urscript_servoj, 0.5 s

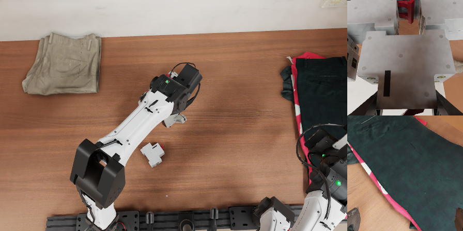R joints -44 45 40 -36 0 -1, 191 -435 201, 54 -54 -65, -70 -72 1, 89. L joints -38 111 96 -67 -40 105, 381 96 174, 48 44 -76, -65 76 2, 43. Camera 28 24 904, 36 0 -93, -4 -100 -1
servoj([-0.7730, 0.7795, 0.6927, -0.6221, 0.0080, -0.0123]) # right
rq_move(7) # right
servoj([-0.6617, 1.9372, 1.6679, -1.1659, -0.7039, 1.8262]) # left
rq_move(135) # left

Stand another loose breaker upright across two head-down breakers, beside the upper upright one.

rq_move(9) # right
servoj([-0.6594, 1.9157, 1.6341, -1.1550, -0.7126, 1.8083]) # left
rq_move(166) # left
